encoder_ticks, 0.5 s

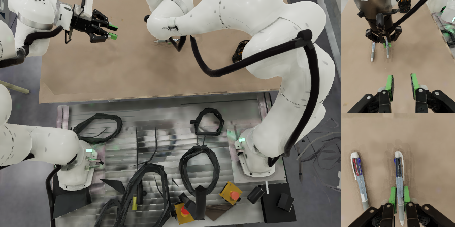R joints 33 20 7 -109 -11 123 137, 481 -52 29, -1 -14 -99, -100 -1 1, 10. L joints -9 -10 2 -140 -64 114 123, 434 172 166, -4 -83 -56, -100 4 0, 29. Camera -153 -11 971, 28 -2 -96, -7 -100 0
2419,2279,2124,812,1922,3448,3602,10,1949,1929,2075,450,1316,3349,3451,29

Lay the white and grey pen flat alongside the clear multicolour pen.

2421,2291,2121,806,1916,3466,3609,3,1949,1929,2075,450,1316,3349,3451,28
